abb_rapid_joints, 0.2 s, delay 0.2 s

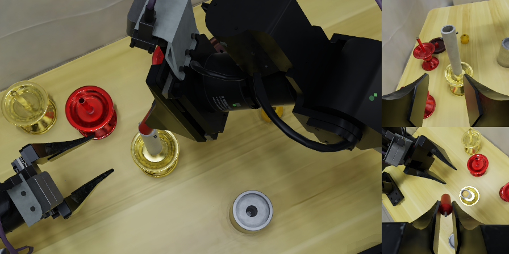R joints 38 90 102 -48 -21 6, 284 -5 340, 38 74 -55, 74 -60 -29, 16. L joints -12 88 32 53 68 14, 301 88 181, 17 -99 -2, -97 -16 -19, 49. Camera 117 23 958, 22 -9 -97, -38 -92 0
T_ROB_R: MoveAbsJ [38.0,89.6,102.0,-48.4,-20.6,6.4], vmax, fine, tool0;
T_ROB_R: g_MoveTo 15.6;
T_ROB_L: MoveAbsJ [-12.0,88.1,31.8,53.1,68.3,13.9], vmax, fine, tool0;
T_ROB_L: g_MoveTo 49.2;

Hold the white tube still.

T_ROB_R: MoveAbsJ [41.9,90.6,97.4,-44.5,-9.9,-7.2], vmax, fine, tool0;
T_ROB_R: g_MoveTo 0.5;
T_ROB_L: MoveAbsJ [-15.6,97.5,35.0,53.7,68.9,8.0], vmax, fine, tool0;
T_ROB_L: g_MoveTo 49.5;
